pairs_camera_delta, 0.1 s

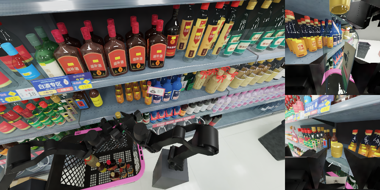R -133 115 643, -71 -52 46, 70 -54 47, 45. L -127 168 723, 69 -54 49, 72 51 -46, 41. Camera 736, 0 -66 -75

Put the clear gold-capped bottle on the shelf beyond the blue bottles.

R: position x=+0 y=+0 z=+0 rotation rx=+0.0 ry=-0.1 rz=+0.1 grip=-2 | L: position x=+0 y=+0 z=+0 grip=-41
